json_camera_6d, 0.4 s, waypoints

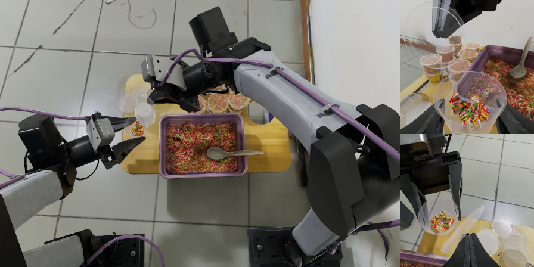R -98 -71 594, -86 31 41, -19 -93 31, 0. L -145 -7 629, 88 -37 30, 45 85 -26, 44. Camera 727, 2 -30 -95
{"right": {"position": [-0.098, -0.071, 0.594], "rotation": [-0.481, -0.185, -0.857, -0.189, -0.932, 0.308], "gripper": 0.000}, "left": {"position": [-0.145, -0.007, 0.629], "rotation": [0.156, -0.368, -0.917, 0.453, 0.851, -0.264], "gripper": 0.044}}

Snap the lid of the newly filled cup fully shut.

{"right": {"position": [-0.118, -0.037, 0.578], "rotation": [-0.556, -0.171, -0.813, -0.167, -0.936, 0.311], "gripper": 0.000}, "left": {"position": [-0.145, -0.006, 0.628], "rotation": [0.153, -0.370, -0.916, 0.441, 0.855, -0.272], "gripper": 0.043}}
